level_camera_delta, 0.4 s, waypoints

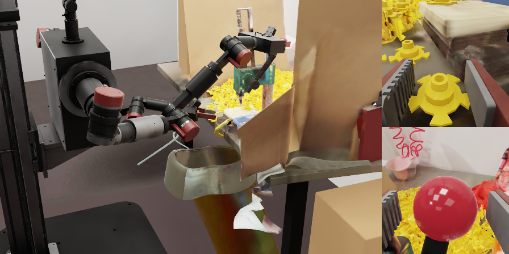R 316 543 1804, 69 20 70, 71 0 -70, 53. L 83 855 1874, 98 19 0, 0 0 -100, 35. Base. Camera 876, 0 44 90, 100 0 0

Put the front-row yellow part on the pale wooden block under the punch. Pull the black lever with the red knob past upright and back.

R504502505500500501499 L501506500500500500499 B500500500
